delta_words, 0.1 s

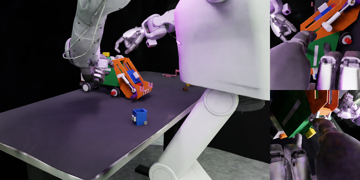R -59 139 1231, -38 75 -55, 81 -2 -59, 34, tips -41 -73 200, -37 -114 198, -18 -75 99, 1 -78 91, 19 -87 80. L -104 190 1022, 74 28 61, -55 77 32, 25, tips -43 79 196, -41 111 196, -17 75 101, 3 76 93, 21 82 84. Camera 338, 0 26 97, 100 0 0

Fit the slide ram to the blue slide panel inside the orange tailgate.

R right 13 down 5 away 4 tipaway 1 cw 2 tipright 1 open 3t500500500i500501500 L left 3 up 6 near 3 cw 2 tipleft 2 open 3t500501500i500499500
